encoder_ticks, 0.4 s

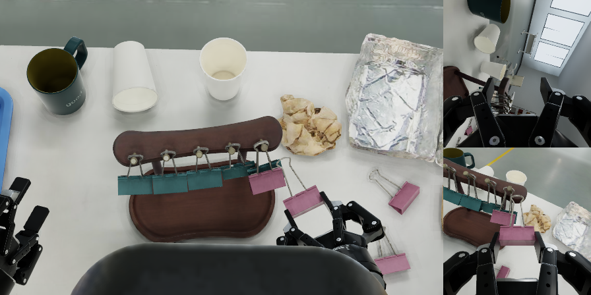R joints -7 -19 44 117 23 -32 30, 313 -123 207, 78 28 -56, 43 -89 16, 50. L joints 27 21 -74 -96 -127 13 18, 320 249 213, 92 -31 -22, 28 16 95, 67. Camera 48 -13 1149, 35 1 -94, 2 -100 0
1966,1831,2545,3377,2313,1689,2386,50,2351,2282,1205,958,606,2197,2247,67

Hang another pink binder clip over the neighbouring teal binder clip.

2016,1951,2510,3343,2205,1627,2381,8,2351,2282,1205,958,606,2197,2247,68
